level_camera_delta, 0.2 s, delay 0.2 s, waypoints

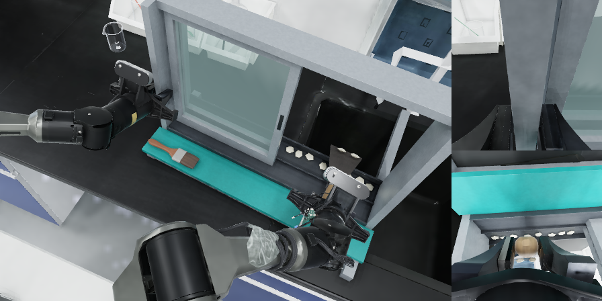R 236 698 315, 27 75 61, -87 -7 48, 26. L -122 649 567, 44 41 80, 88 0 -48, 15. Camera 817, 3 84 54, 100 -4 0

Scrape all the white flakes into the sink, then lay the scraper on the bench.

R522476531480502506474 L500500500500499500485
